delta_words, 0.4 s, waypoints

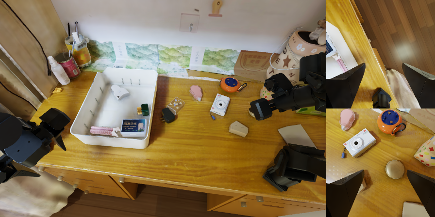R 350 480 364, -20 86 46, 92 1 39, 81. L -275 403 142, 22 97 -14, -53 0 -85, 70. Camera 566, 0 81 59, 100 0 0

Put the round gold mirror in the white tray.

R right 39 down 5 near 7 tipnear 1 tipright 1 open 2 L open 1
